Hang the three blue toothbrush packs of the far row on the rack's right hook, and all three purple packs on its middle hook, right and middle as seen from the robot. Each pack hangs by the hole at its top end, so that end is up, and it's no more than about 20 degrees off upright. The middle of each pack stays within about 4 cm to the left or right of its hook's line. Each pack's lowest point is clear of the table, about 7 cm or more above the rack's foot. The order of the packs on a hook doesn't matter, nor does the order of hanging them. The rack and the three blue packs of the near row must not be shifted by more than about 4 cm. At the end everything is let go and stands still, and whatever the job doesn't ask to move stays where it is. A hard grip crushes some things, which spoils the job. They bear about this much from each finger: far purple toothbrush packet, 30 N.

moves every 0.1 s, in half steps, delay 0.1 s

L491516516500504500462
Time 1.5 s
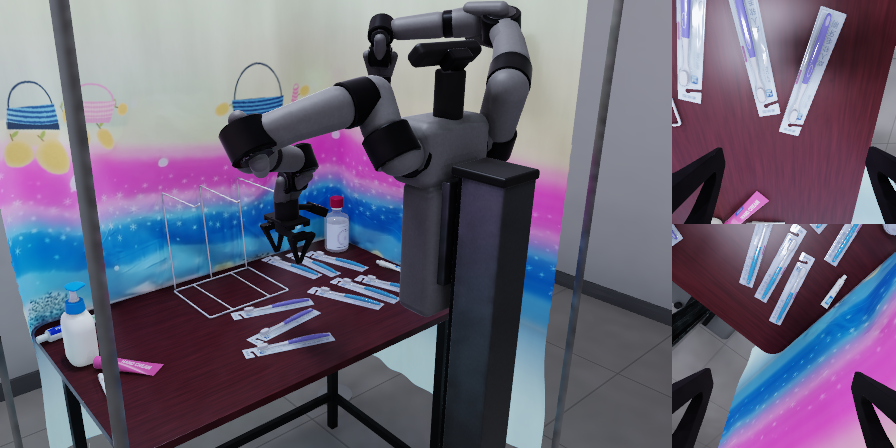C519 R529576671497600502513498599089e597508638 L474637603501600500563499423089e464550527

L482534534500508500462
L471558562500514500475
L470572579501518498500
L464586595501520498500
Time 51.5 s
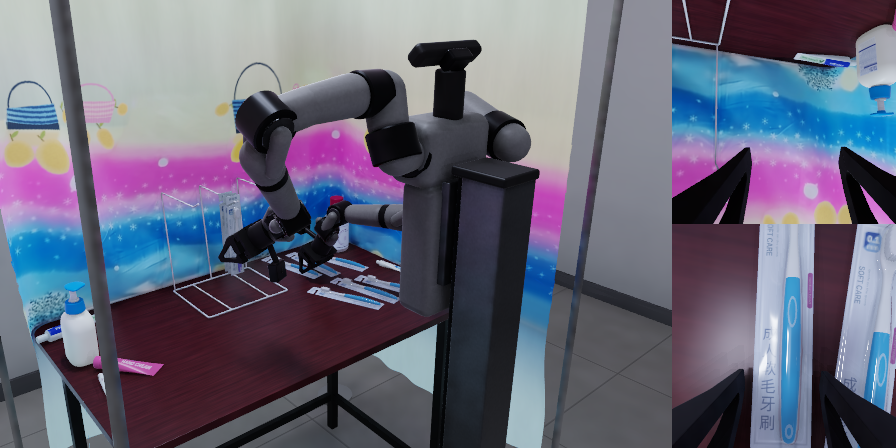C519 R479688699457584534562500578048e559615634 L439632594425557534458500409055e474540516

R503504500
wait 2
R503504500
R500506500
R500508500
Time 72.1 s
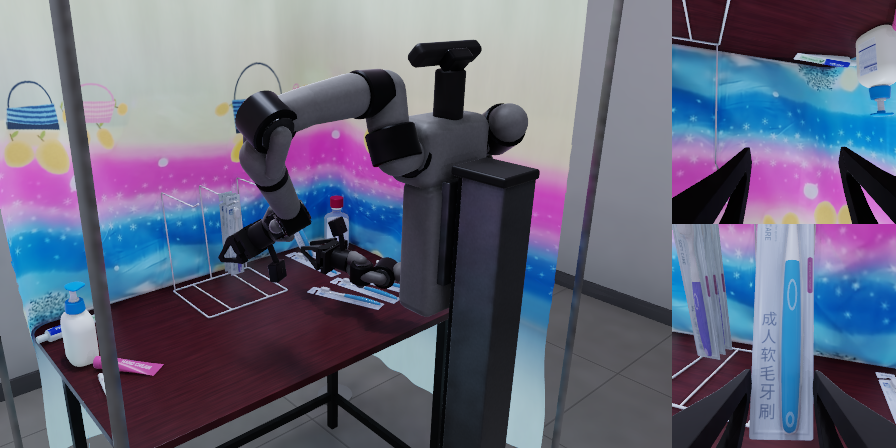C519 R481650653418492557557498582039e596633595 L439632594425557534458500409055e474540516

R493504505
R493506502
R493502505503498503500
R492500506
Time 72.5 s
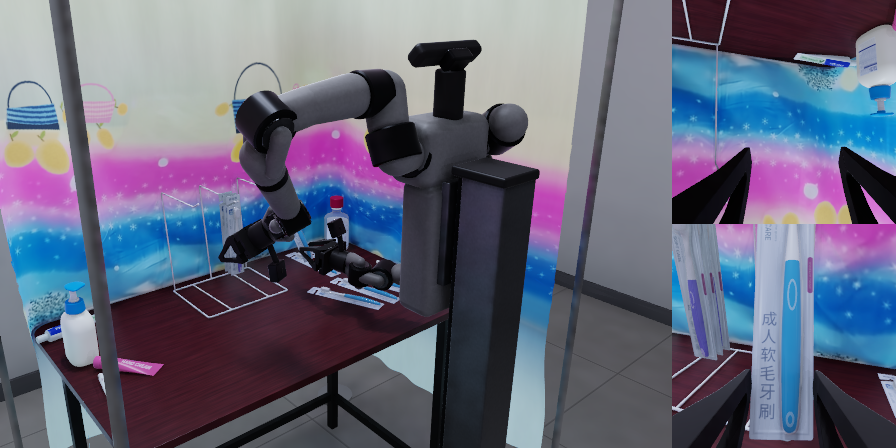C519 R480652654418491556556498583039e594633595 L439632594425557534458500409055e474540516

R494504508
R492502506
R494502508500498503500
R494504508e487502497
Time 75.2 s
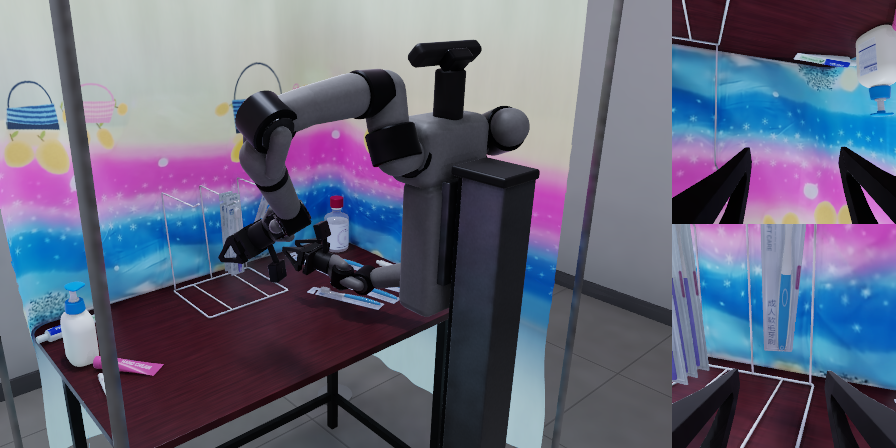C519 R469655665417483554555498584055e577632602 L439632594425557534458500409055e474540516

hold
R523502501
R550508500
R579516515487502484500
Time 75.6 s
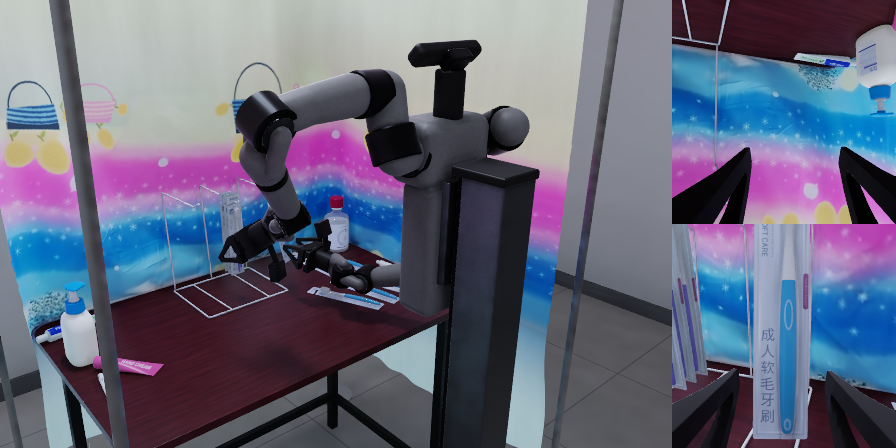C519 R471653666418482555556499583055e579633600 L439632594425557534458500409055e474540516

R595528528475502468500e597504457
R583514544468504457500e581500469
R567516551462506449500
R552506557462506449500
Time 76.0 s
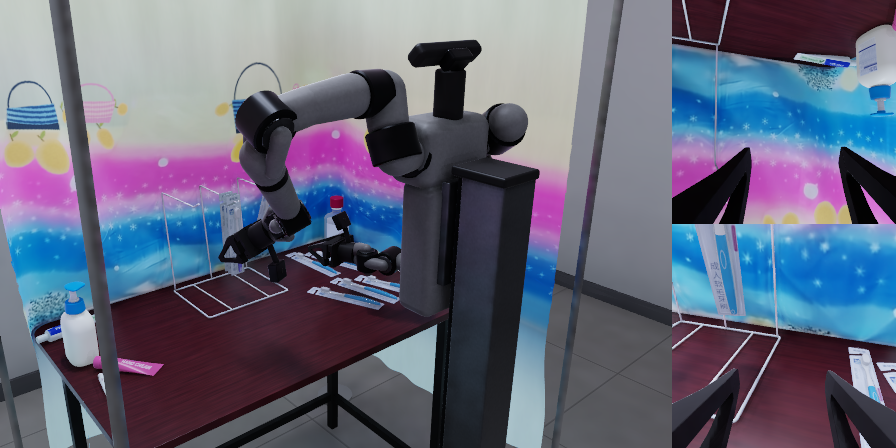C519 R488658673419513558558499581055e593633596 L439632594425557534458500409055e474540516

R549504565462508449500
R530516573460510451500
R515524578461512454500
R491532584461516456500
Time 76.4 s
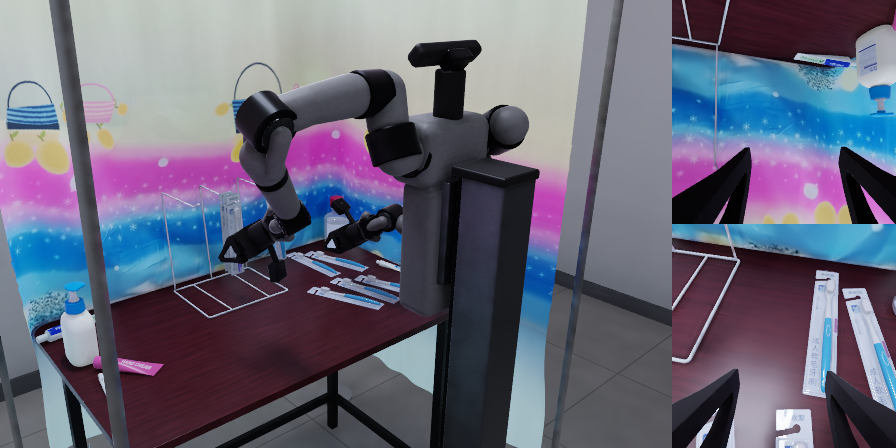C519 R498663686437558552564500577055e590632605 L439632594425557534458500409055e474540516

R480540588460518458500
R471546575469516468500
R470544564481512479500
R476544535491504489500
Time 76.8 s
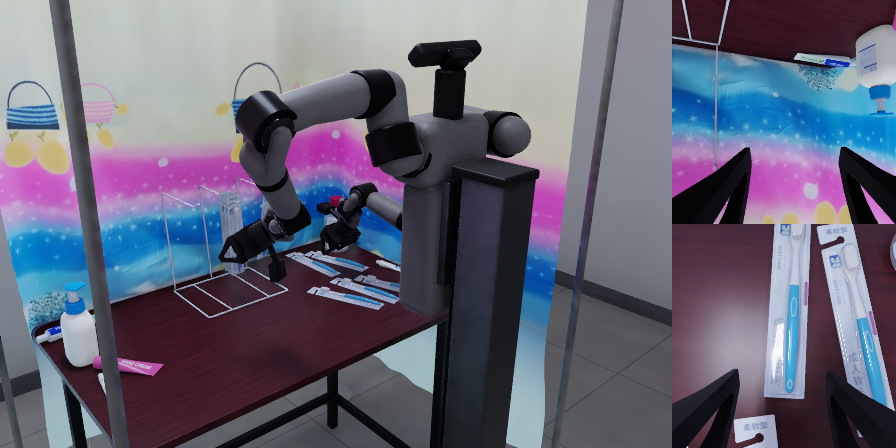C519 R496675700462584539572501569055e570626623 L439632594425557534458500409055e474540516

R486542520
R492518512
R498504509
R496494507
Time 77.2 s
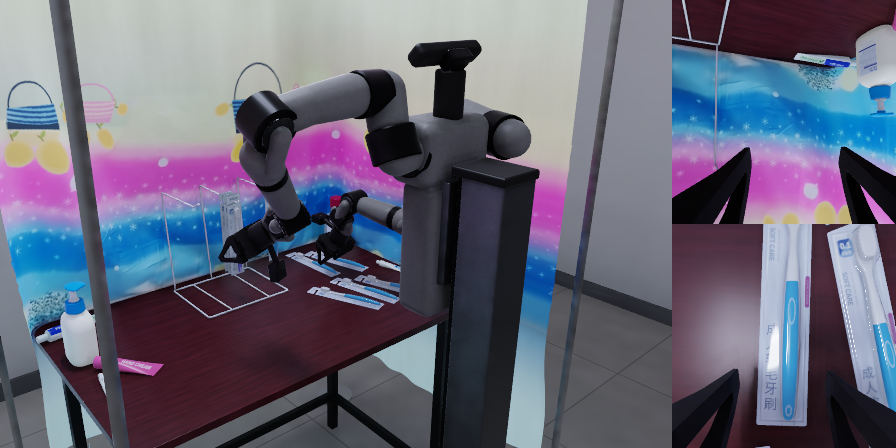C519 R494683703466587536573500568055e563622627 L439632594425557534458500409055e474540516

R496494507
R496492507
R498492506
R499496504
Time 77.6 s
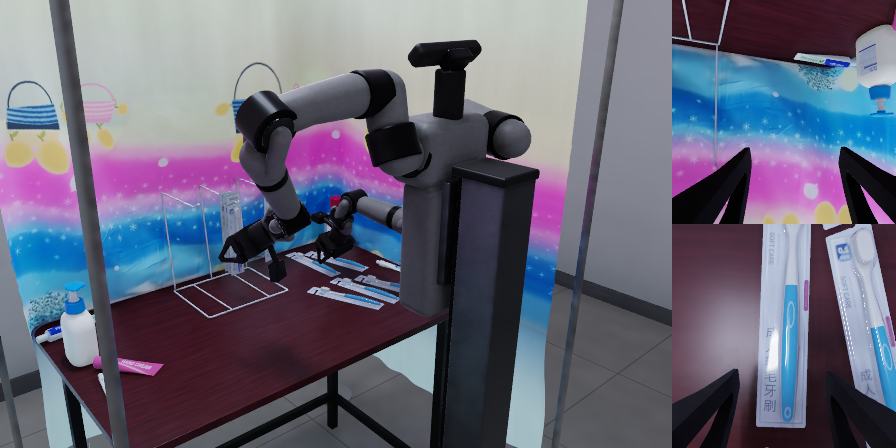C519 R494682703466586537573500568055e563622627 L439632594425557534458500409055e474540516

hold
hold
R496510505500502500495
R495522506500502500495
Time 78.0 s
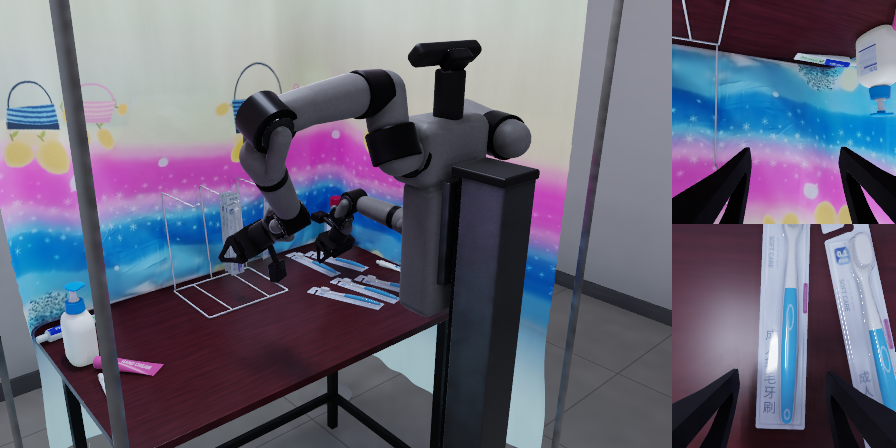C519 R494682703466586537573500568055e563622627 L439632594425557534458500409055e474540516

R493522502
R496518499
R495512503
R496514505
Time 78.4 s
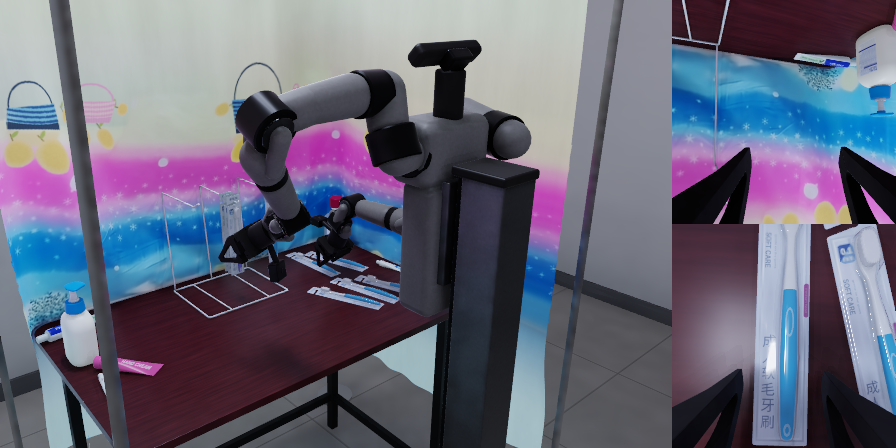C519 R493686705466586538574500568050e561620628 L439632594425557534458500409055e474540516

R496512502
R496510499
R496510499
R497510500
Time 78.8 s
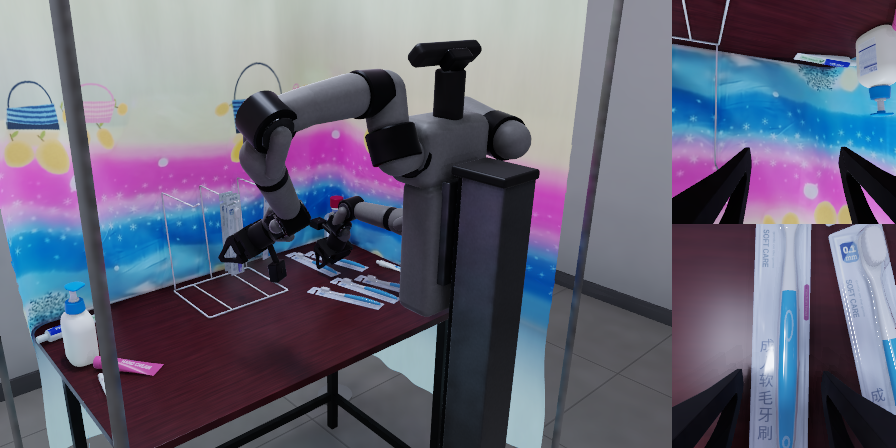C519 R492688705466586538574499568050e560619629 L439632594425557534458500409055e474540516

R498508499
hold
hold
hold
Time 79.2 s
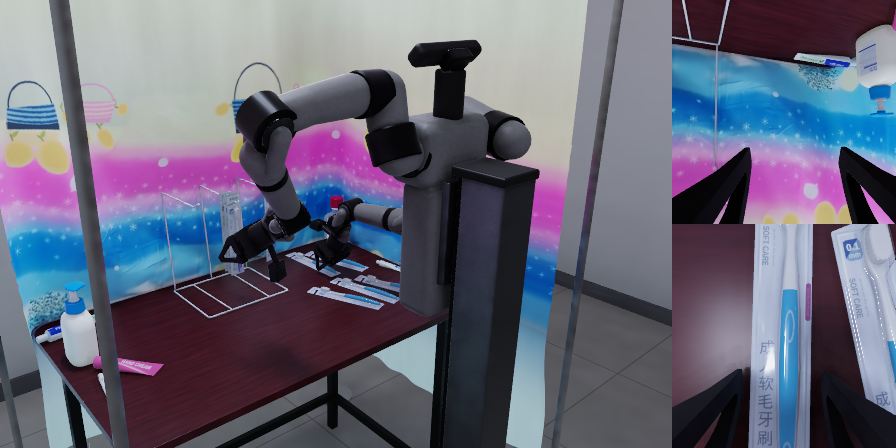C519 R492689705466586538574499568050e560619630 L439632594425557534458500409055e474540516

hold
hold
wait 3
R500502503500500500495
R499504502500500500495
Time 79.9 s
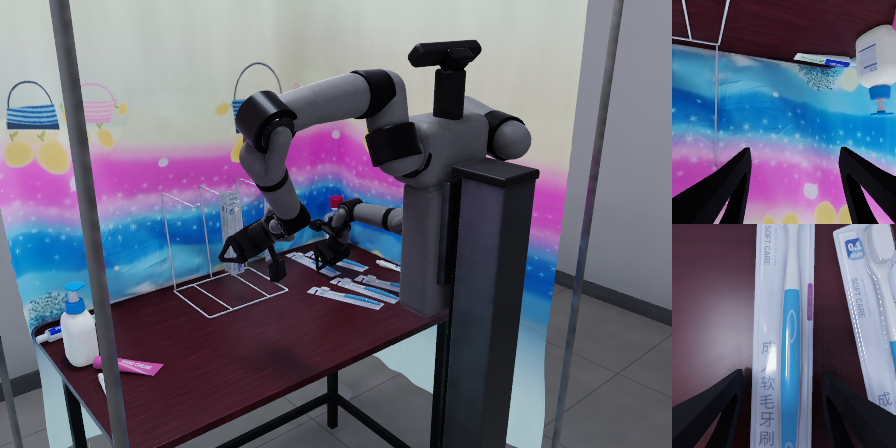C519 R492689705466586538574500568050e560619629 L439632594425557534458500409055e474540516

R499504502
R500504500
R500504503
R500504503
